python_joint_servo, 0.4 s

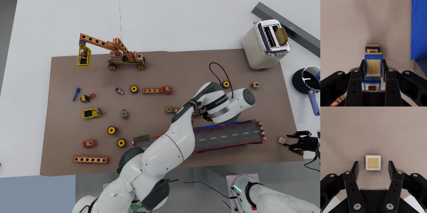R joints -15 -27 -33 -160 1 136 -97, 288 -616 46, 16 21 -97, 81 -59 0, 58. L joints -43 49 -23 -57 26 92 37, 484 -128 66, 4 25 -97, -99 14 0, 31. Camera 324 140 934, 23 -2 -97, -5 -100 1
right.servo_j([-0.254, -0.476, -0.576, -2.801, 0.016, 2.367, -1.690])
right.gripper.move(0.058)
left.servo_j([-0.759, 0.860, -0.394, -1.002, 0.460, 1.606, 0.648])
left.gripper.move(0.031)

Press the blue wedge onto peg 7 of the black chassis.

left.servo_j([-0.764, 0.886, -0.395, -0.973, 0.466, 1.603, 0.653])
left.gripper.move(0.000)
